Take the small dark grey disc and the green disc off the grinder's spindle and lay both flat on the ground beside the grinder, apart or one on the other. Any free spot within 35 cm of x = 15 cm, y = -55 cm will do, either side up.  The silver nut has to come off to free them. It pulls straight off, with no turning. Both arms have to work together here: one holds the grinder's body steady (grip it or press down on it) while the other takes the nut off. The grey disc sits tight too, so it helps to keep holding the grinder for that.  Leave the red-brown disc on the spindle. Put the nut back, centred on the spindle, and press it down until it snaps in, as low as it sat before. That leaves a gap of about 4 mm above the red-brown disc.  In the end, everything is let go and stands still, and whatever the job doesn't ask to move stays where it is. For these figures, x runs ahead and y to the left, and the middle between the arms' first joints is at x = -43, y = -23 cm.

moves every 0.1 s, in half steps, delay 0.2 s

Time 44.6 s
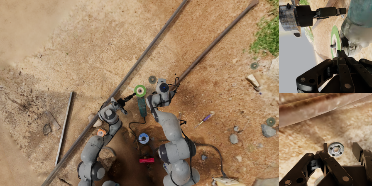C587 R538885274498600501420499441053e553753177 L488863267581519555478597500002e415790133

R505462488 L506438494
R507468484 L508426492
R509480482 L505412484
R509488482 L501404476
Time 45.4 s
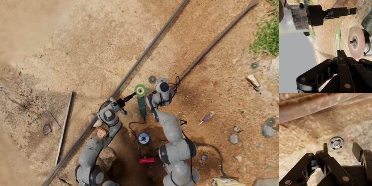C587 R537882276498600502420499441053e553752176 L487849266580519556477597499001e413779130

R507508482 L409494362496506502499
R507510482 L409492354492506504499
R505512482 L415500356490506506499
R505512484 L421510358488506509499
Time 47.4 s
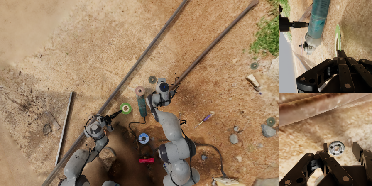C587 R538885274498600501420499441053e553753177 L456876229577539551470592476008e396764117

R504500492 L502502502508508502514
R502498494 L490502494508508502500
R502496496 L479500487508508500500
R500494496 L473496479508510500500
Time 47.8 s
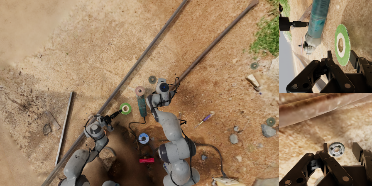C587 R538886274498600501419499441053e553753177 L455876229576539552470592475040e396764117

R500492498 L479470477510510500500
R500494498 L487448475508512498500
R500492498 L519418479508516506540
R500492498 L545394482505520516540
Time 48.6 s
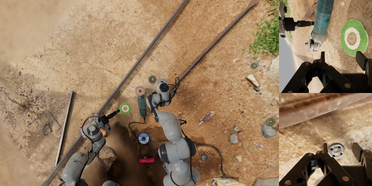C587 R538886274498600501419499441053e553753177 L454866230576543549462590480072e400757114

R502492498 L641474515499532560500
R502492498 L631476526501530558500
R502492498 L612488531501528552500
R502494498 L596502531500526550500
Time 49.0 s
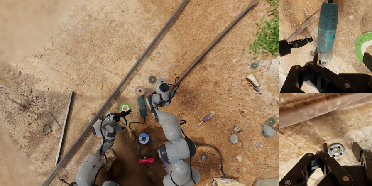C587 R538886274498600501419499441053e553753177 L476861230565566537434574485089e418750115

R502494498 L565522527500524540500
R502494498 L543538524500520532500
R502494498 L521538517499516520500
R502494498 L509538512499512512500
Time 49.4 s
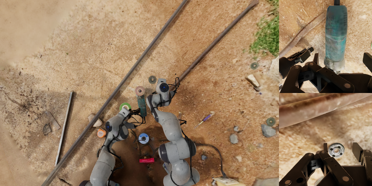C587 R538886274498600501419499441053e553753177 L490859234551580531417556492089e434750116

R502494498 L502530508496510506500
R502494496 L504522506496508504500
R502496496 L508518504496508502500
R500498496 L510516502496508502500
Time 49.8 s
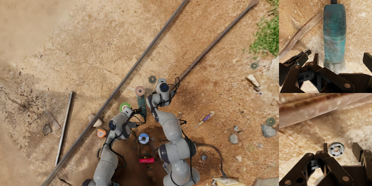C587 R538885274498600501419499441053e553753177 L491861235547583531414551494089e438752117

R500500496 L510516502496508502500
L510516502496508502500
R502502496 L510516502496508502500
L510516502496508502500
L510516502498508502500
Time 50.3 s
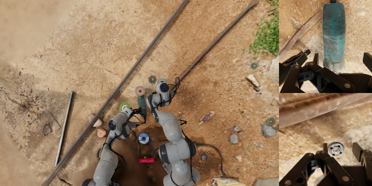C587 R538885274498600501419499441053e553752177 L491861236547583531414551495089e438752117

L506512504
L504506502
L504502500
L504498498
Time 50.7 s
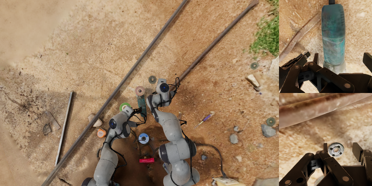C587 R538885273498600501419499441053e553752177 L491863236547583528414550496089e438754118

L504498498
L504498498
L504498498
L504498496
L504500496
L504500496
L504500498
L504500498
R498500500498500500460 L516518503
R498500500498500500460 L529536511
R498500500498500500460 L537550514500500500500
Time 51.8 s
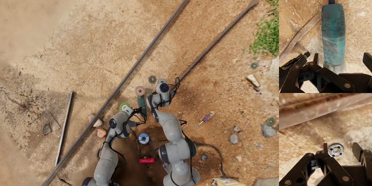C587 R538885273498600501420499440052e553752176 L491864236547583528414550497089e438755119

R498502498498500500464 L541556520
R498504498498500500480 L537556524
R502506500498500500488 L531552528
R502482500 L525546529
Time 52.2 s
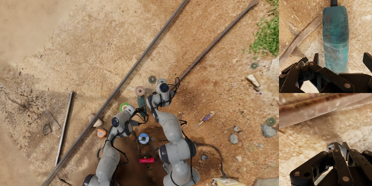C587 R538885273498600501420499440007e553752176 L496870236548584526414550497089e439759122

R502458500 L523542527
R502430500502500502500 L515526521
R502406502504500504500 L509514518
R504378498508502508500 L503502512
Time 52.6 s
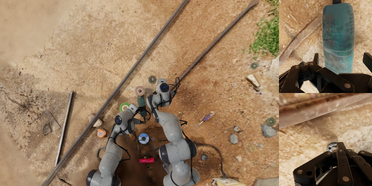C587 R538882273498600501420499440000e554751175 L500877239548584526414551497089e442765125

R506360492513500511500 L498498510
R481354487517500515500 L498496506
R457354480519500519500 L498498506
R409394472519500521500 L498498504
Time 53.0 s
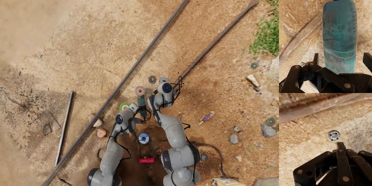C587 R538863276495600508420500440000e556742167 L501878240548583527414551497089e442767126

R372432472521500523500 L498498504
R349474473521502523500 L498498504
R339502478519504521500 L498498504
R349512481517506519500 L500498504
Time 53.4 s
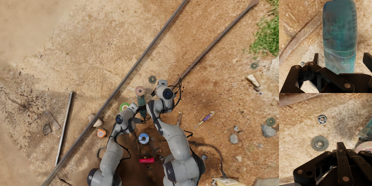C587 R527848273486598516421499439000e558734158 L501878240548583527414551497089e442767126

R361512487515508517500
R400520497511508513500
R432530507506508510500
R465530514502508508500
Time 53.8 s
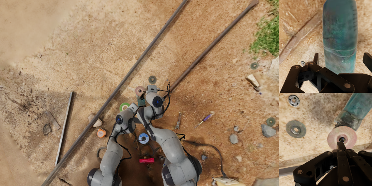C587 R502848268478594526422499437000e554733155 L501878241548583528414551497089e443767126

R481526519502510506500
R487520521500510506500
R487514519500508506500
R487510519500508506500
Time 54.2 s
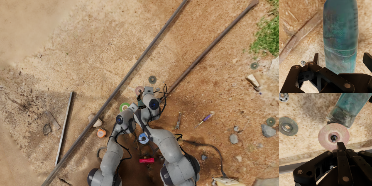C587 R499850267477594527422499438000e552734156 L501878241547583528414550497089e443767126

R487510519500508506500
R487510519500508506500
R487510519500508506500
R487510519500508506500
R487510517500506504500
R489508515
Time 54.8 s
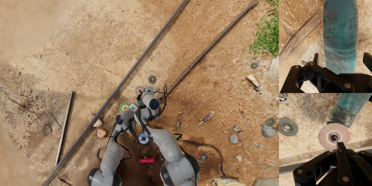C587 R499851267477593527421498439000e552734156 L501878241547583528414550497089e443767126

R491504514
R495500512
R497498512
R496496510
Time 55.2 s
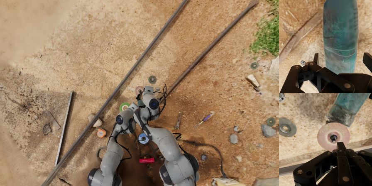C587 R498852268476593527420497440000e551735157 L501878241547583528414550497089e443767126

R498498510
R498498510
R498498508
R498498508
R498498508
R498498508
R498498508
R498498508
R498500506
R498502504
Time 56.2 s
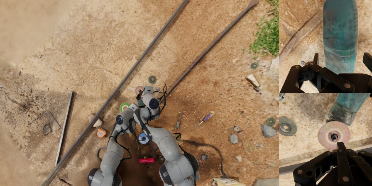C587 R498852269476593528420497440000e551735157 L501878241547583528414550497089e443767126

hold
hold
L498500498500500500460
L500500498500500500460
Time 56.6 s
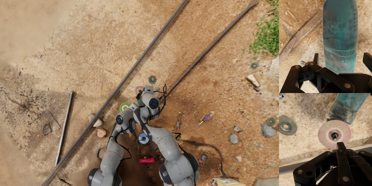C587 R498852269476593528420497440000e551735157 L501878241547583528414550497089e443767126

L500500498500500500460
L500500500500500500460
L502498500500500500460
L502498500500500500460
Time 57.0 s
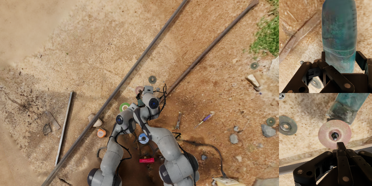C587 R498852270476593528420497441000e551736158 L501878241547584528413550497064e443767126

L502498500500500500460
hold
R530500503496500496540
R559502509492500492540
